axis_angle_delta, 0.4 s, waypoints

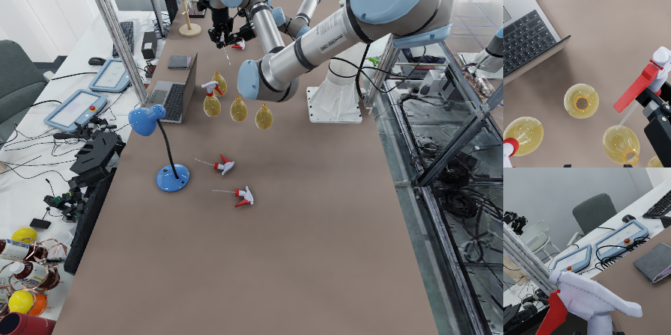R 565 -180 228, 90 6 -43, -20 -82 -53, 35. L 548 -72 299, 2 -6 -100, -60 -80 3, 49. Camera 368 1117 1009, 3 -58 -82, -100 -3 -1

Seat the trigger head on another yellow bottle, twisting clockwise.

right position: -0.9 4.1 2.7; rotation: -0.55 -0.33 0.77 25.3; gripper: 1.6
left position: 1.6 -1.5 3.5; rotation: -0.05 0.60 -0.80 18.2; gripper: 4.9
